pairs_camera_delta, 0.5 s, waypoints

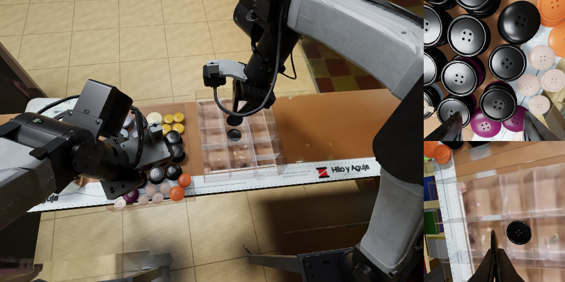R 54 -59 520, -34 65 68, -3 -73 68, 4. L -160 63 501, 8 25 97, 47 84 -25, 47. Camera 558, 5 -42 -91

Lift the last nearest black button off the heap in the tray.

R: position x=+11 y=+8 z=+24 rotation rx=+6.2 ry=+3.5 rz=-9.9 grip=-4 | L: position x=-1 y=+5 z=+12 rotation rx=-4.1 ry=+0.7 rz=+2.7 grip=+1
